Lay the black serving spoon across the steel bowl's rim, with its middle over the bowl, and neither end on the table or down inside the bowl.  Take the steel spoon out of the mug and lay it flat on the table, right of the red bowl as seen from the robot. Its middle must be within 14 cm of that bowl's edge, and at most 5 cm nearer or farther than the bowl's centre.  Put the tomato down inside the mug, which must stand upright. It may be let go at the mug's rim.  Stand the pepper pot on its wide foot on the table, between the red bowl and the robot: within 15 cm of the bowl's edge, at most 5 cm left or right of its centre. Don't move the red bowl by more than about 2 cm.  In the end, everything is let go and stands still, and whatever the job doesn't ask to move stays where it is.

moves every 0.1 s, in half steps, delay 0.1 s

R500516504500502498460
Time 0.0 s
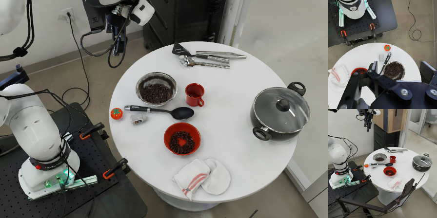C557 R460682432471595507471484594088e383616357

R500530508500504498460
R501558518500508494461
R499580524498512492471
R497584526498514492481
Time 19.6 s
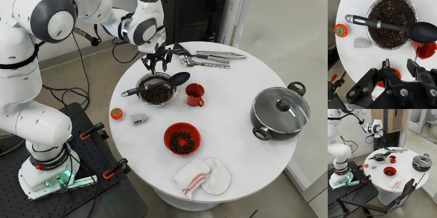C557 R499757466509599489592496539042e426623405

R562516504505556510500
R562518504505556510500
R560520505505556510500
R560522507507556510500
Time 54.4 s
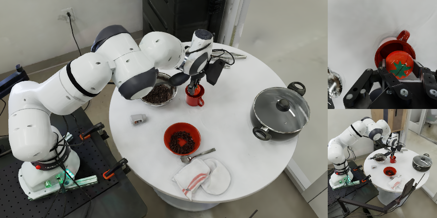C557 R538796473498600499455498410055e475664400

R508504508
R506504508
R506504506
R504504502
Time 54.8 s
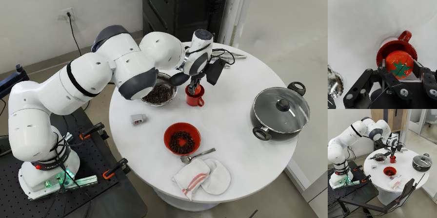C557 R538796474499600500455499410055e475665400

hold
hold
hold
hold
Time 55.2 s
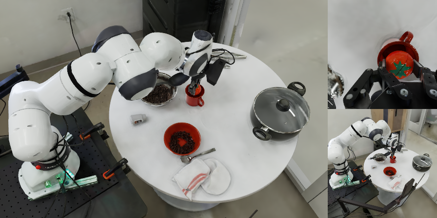C557 R539797474500600500456500410055e475665400

hold
R498498500500500500517
R498496500500500500517
R498496500500502500517
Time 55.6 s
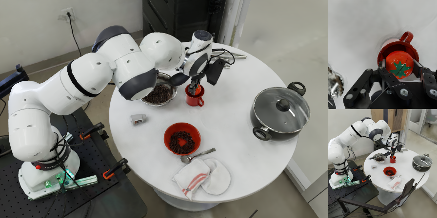C557 R539797474500600500456500410061e475665400

R498496500500502500511
R498496500
R498496498
R498496498
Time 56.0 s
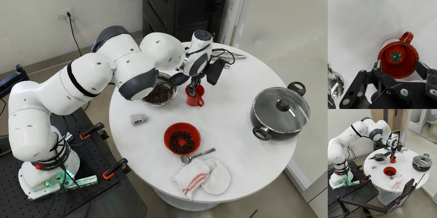C557 R539797474500600500456500410072e475665400

R498496498
R498496498
R498496498
R498496498
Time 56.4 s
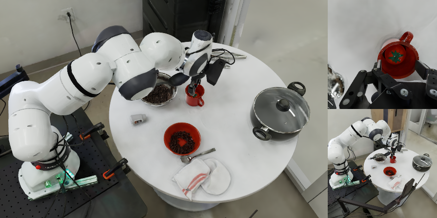C557 R539797474500600500456500410072e475665400

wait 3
R496500498
R496500498
R496500498
hold
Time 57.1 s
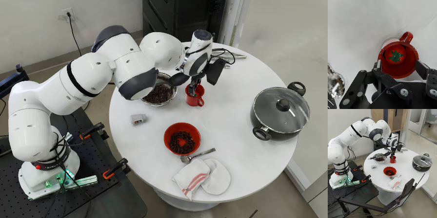C557 R539796474500600500456500410072e475665400

hold
hold
hold
hold
R500486500500500500486
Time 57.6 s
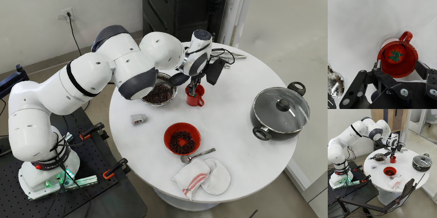C557 R539796474500600500456500410072e475664400

R500474500500500500486
R494440496500496502489
R485414491500494502500
R456406472504484504500
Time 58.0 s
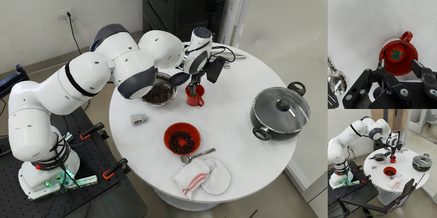C557 R539792475501600501456501410058e474662399

R427408454506474506500
R406436439508468506500
R398462434510466505500
R398484436510466505500
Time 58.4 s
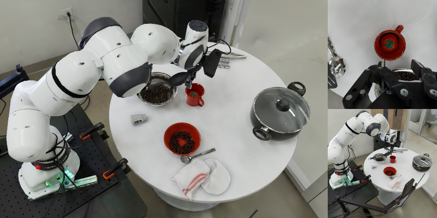C557 R531780471500600504465503406058e470651392

R423494452508474506500
R427498458510474505500
R428498462512472503500
R422500460514470503500
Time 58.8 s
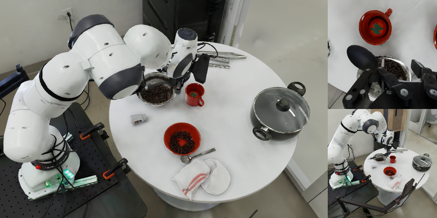C557 R518780463497600506477506403058e466643385

R440498469510476503500
R440500465510474503500
R440500467512472501500
R432504464514468503500
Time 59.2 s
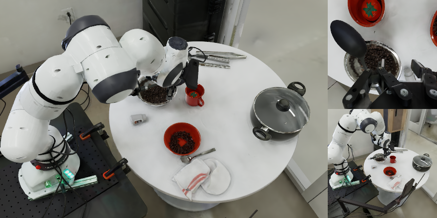C557 R506782456492599510490510401058e464639379

R448502471510476501500
R448504469510474501500
R446504469512472501500
R438506467512468501500
